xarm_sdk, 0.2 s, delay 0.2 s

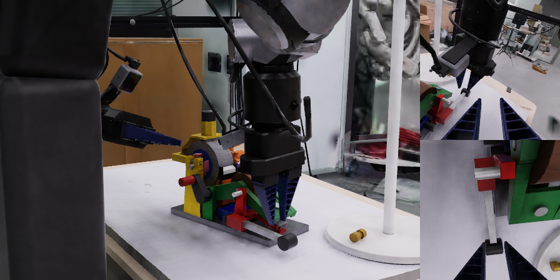R 279 -136 60, 2 5 -100, 97 23 3, 25. L 149 -22 178, 54 -84 -5, -79 -53 30, 25. Camera -261 -909 385, 47 86 -21, 88 -48 0
right.set_servo_cartesian([279.0, -136.2, 60.2, 178.4, -2.3, 103.5])
right.set_gripper_position(208)
left.set_servo_cartesian([148.7, -22.3, 178.2, 99.1, -72.1, 24.4])
left.set_gripper_position(205)

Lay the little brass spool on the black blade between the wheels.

right.set_servo_cartesian([273.5, -148.9, 65.3, 176.7, -2.4, 99.5])
right.set_gripper_position(212)
left.set_servo_cartesian([155.4, -19.9, 204.2, 88.5, -71.4, 34.7])
left.set_gripper_position(213)
